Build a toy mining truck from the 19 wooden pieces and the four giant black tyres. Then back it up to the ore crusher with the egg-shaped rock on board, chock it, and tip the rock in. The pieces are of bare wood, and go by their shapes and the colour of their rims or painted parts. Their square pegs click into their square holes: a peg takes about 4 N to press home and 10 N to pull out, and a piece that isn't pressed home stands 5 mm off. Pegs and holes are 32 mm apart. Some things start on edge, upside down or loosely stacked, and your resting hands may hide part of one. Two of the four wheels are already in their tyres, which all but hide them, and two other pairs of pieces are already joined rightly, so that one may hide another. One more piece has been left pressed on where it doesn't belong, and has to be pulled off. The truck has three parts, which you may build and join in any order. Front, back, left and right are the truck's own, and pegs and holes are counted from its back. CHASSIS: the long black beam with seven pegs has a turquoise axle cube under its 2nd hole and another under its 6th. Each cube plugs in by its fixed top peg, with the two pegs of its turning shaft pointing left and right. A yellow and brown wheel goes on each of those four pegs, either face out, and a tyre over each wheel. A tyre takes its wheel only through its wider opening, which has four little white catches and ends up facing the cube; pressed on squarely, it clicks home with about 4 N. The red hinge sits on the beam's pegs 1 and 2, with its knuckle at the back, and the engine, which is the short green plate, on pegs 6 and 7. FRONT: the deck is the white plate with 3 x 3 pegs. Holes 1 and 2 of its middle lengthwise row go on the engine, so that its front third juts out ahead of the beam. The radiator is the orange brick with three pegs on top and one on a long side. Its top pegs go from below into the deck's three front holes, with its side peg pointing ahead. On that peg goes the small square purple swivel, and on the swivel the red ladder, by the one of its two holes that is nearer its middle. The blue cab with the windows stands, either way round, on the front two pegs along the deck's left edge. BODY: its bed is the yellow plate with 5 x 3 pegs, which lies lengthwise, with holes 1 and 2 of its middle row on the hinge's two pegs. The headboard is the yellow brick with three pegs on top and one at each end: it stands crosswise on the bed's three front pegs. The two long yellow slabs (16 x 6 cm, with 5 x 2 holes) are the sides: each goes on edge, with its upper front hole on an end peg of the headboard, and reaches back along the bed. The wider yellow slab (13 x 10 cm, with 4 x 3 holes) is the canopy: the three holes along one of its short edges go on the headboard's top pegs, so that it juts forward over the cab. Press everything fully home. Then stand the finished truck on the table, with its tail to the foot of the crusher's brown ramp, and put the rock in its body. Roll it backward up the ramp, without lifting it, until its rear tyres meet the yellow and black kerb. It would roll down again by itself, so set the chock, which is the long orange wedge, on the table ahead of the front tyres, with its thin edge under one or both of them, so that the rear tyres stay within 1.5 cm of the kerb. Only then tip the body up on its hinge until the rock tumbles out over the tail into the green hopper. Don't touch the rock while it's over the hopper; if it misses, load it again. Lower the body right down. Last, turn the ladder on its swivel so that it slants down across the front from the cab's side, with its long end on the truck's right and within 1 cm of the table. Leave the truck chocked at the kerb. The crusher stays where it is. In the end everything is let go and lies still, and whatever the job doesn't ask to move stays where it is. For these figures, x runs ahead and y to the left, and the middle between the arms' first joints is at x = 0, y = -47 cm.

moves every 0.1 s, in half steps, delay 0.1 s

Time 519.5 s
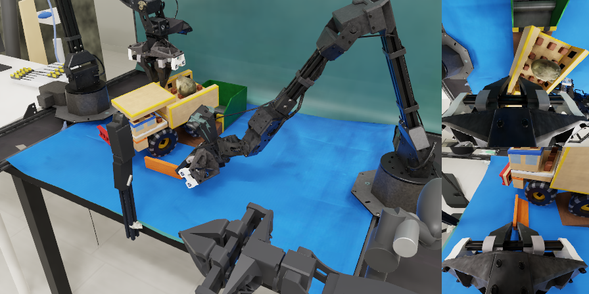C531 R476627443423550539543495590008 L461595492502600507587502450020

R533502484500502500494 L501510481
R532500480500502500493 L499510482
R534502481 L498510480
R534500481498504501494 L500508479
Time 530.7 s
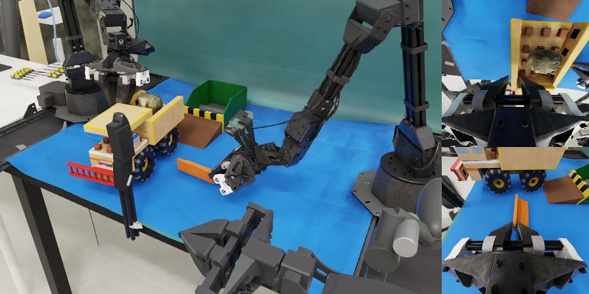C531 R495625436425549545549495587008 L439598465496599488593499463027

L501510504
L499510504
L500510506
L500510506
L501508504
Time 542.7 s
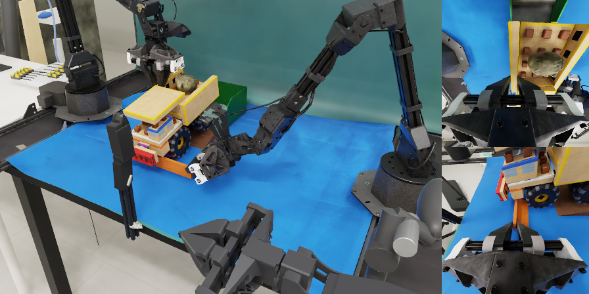C531 R479626444423551539547503588008 L460596490502600505587501450015

R463492522
R463492524
R466494521
R470492519
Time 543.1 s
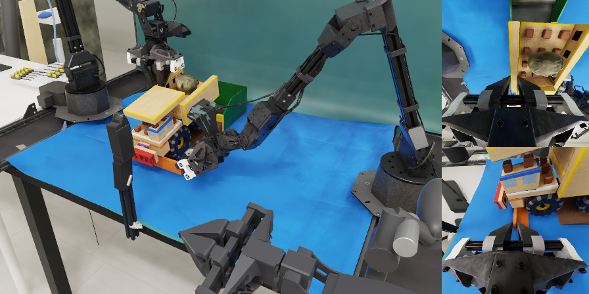C531 R473625447423551538546503589008 L460596490502600505587501450015

R481494514
R485494513
R487492512
R491494511
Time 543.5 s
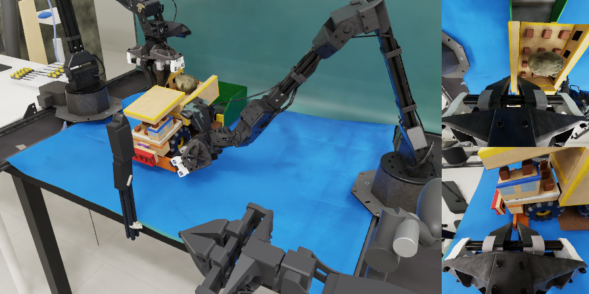C531 R470625450423552538547504588008 L460596490502600505587500450015

R495494510
R498496513
R500496515
R504496513
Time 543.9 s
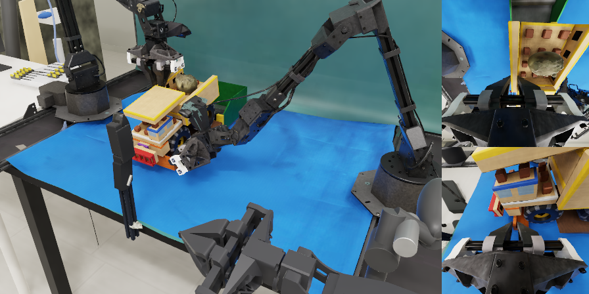C531 R470626452423552538546503589008 L460596490502600505587500450015

R503494510
R501496504
R503496503
R503496503
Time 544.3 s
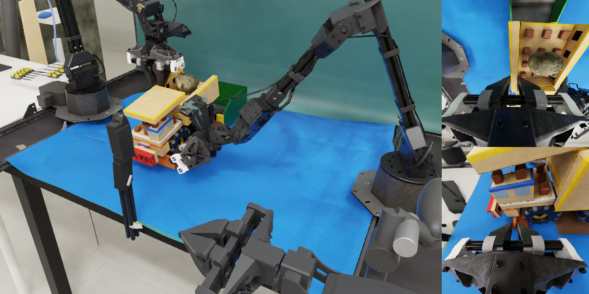C531 R470626453423551538546503589008 L460596490502600505587500450015

R503496503
R503496503
R503496503
R502496501
R501496502
R501496502
R501496502
R501496502
hold
R500496500
R500496500
R500496500
R498494499
R498496499
R500500500
R501504502
R501506504
R504506507
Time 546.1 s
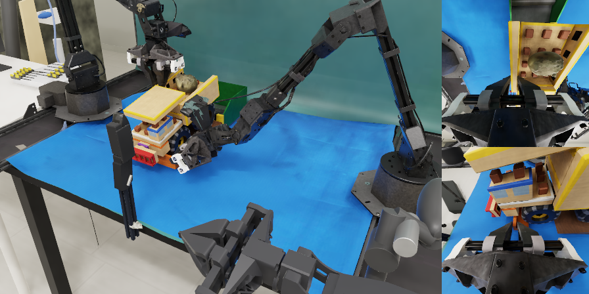C531 R470626453423551538546503589008 L460596490503600505587500450015

R505506511
R507504515
R507504515
R506504513
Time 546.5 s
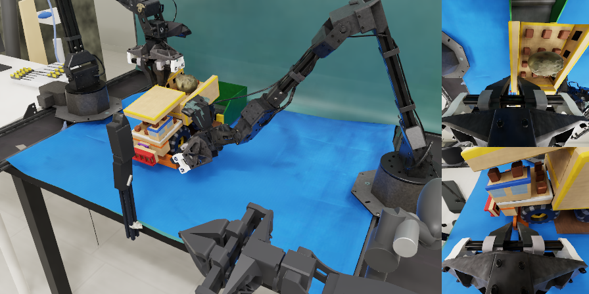C531 R471626454423551538545503589008 L460596490503600505587500450015

R505502509
R502502508
R502502508
R502502506
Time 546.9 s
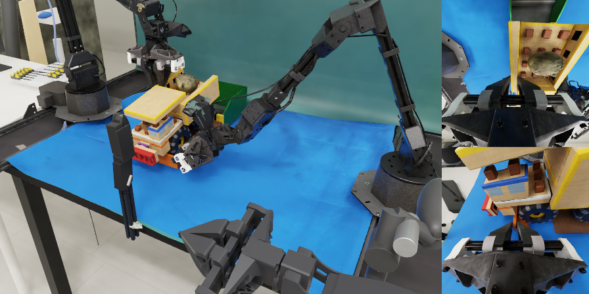C531 R471626454423551538545503589008 L460596490503600505587500450015

R502502508
R502502506
R499500504
R499498504
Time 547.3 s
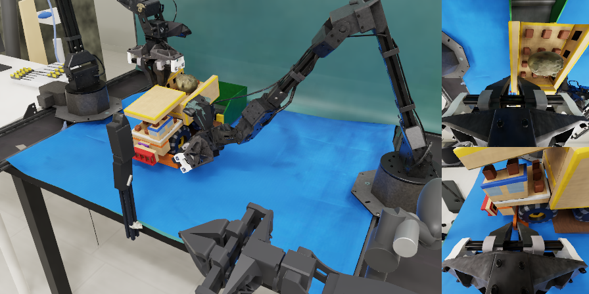C531 R471626455423551538546503589007 L460596490503600505587500450015

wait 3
R501500502501502502517
R501500502501502502517
R500500500500500500513
R497504489
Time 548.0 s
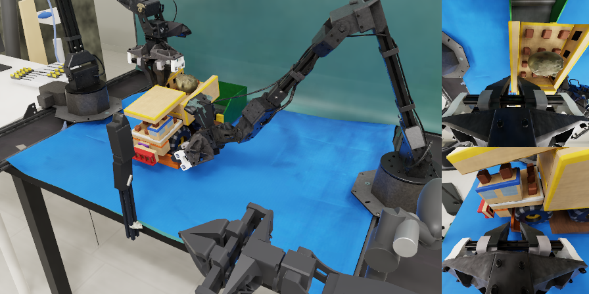C531 R472626457423550540548503588023 L460596490503600505587500451015

R498506486
R496502487
R497502489
R498502492
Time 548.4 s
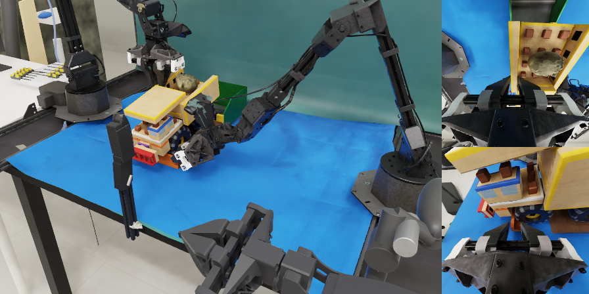C531 R472626456423551539547503588024 L460596490503600505587500451015

R499502496
R509496495
R516492491
R521490487
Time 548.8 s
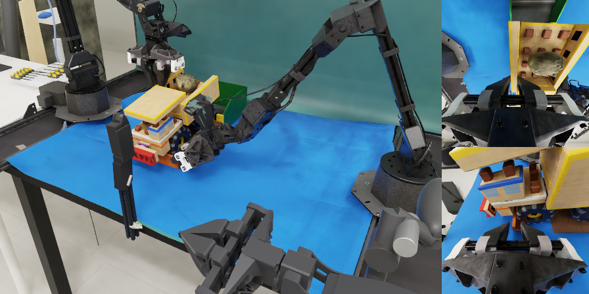C531 R472626455423551539547503588024 L460596490503600505587500451015

R520488490
R519490492
R519490494
R519492494
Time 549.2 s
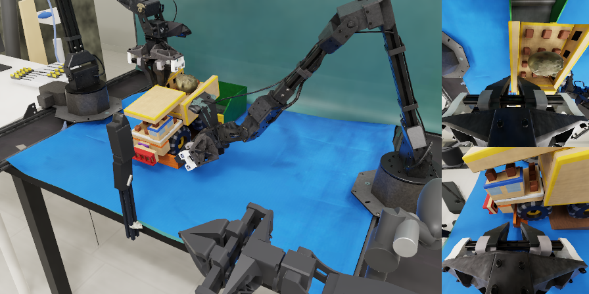C531 R475624454423551539547504588024 L460596490503600505587500451015

R519490492
R513494496
R508498498
R506500498
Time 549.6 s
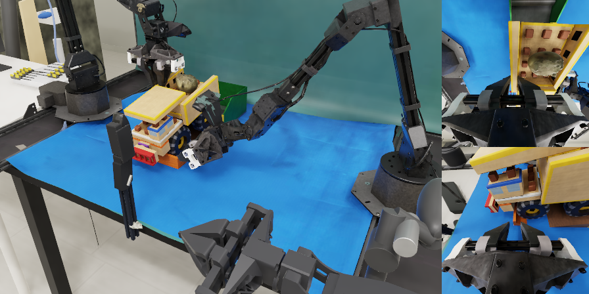C531 R477622453423551539547504588024 L460596490503600505587500451015

R506502498
R506502498
R504500501
hold
hold
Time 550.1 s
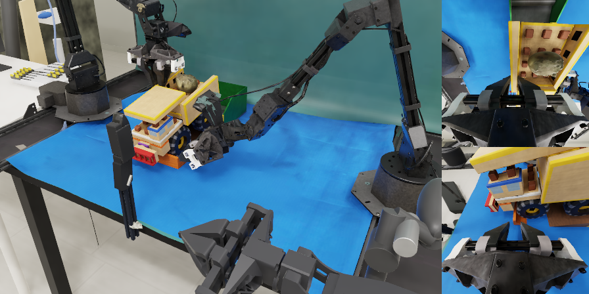C531 R477622453423551539547503588024 L460596490503600505587500450015

hold
L500502500500500500514
L500502500500500500513
L498502499501500502509
L487502485
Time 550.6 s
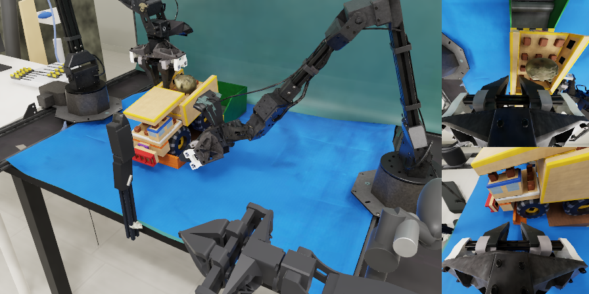C531 R477623453423551539547503588024 L462596493504600506588500453026

L486502481499506502500
L487502485
L492502488
L496502495
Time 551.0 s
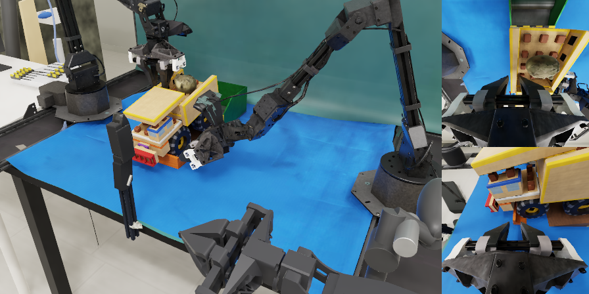C531 R477623453423551539547503588024 L461596491503600506587500451026

L498500499
L500498500500498500500
hold
hold
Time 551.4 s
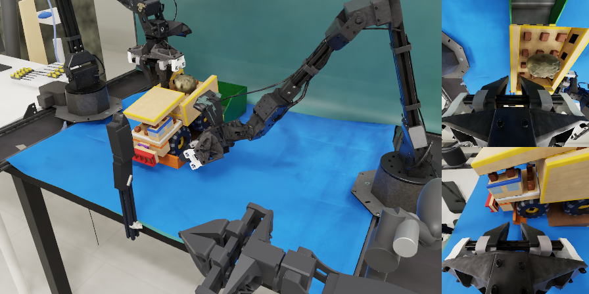C531 R477623453423551539547503588024 L460596490503600505587500451026

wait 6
L497504497500504500500
L494508493501506502500
L492508494502506501500
L493508498
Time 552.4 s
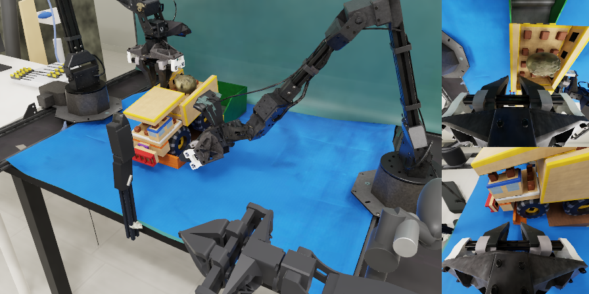C531 R477623453423551539547503588024 L460596489503600505587500450026

L496508501
L499508502
L499508504
L497506503
